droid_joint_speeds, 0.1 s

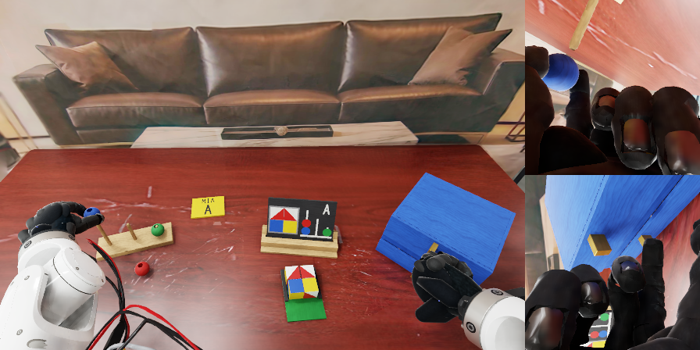R joints -72 -13 31 -114 -101 1 18, 409 -356 101, 19 -68 -71, -91 -39 13, 25, tips -53 -138 167, -25 -167 161, -30 -151 102, -14 -149 95, -3 -130 70. L joints 86 -89 -101 -90 71 32 -3, 560 367 123, 77 -28 -57, 34 94 0, 27, tips -25 136 201, -10 164 190, -1 133 118, 2 131 100, 14 126 83. Camera 165 -9 616, 73 1 -68, 1 -100 0

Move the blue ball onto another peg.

[0.00, 0.00, 0.00, 0.00, 0.00, 0.00, 0.00, 0.71, 0.000, 0.000, 0.000, 0.000, 0.000, 0.000, 0.000, 0.000, 0.000, 0.000, 0.000, 0.000, 0.000, 0.000, 0.000, 0.01, -0.02, -0.01, 0.09, -0.03, -0.04, 0.11, 0.89, 0.000, 0.000, 0.000, 0.000, 0.000, 0.000, 0.000, 0.000, 0.000, 0.000, 0.000, 0.000, 0.000, 0.000, 0.000]
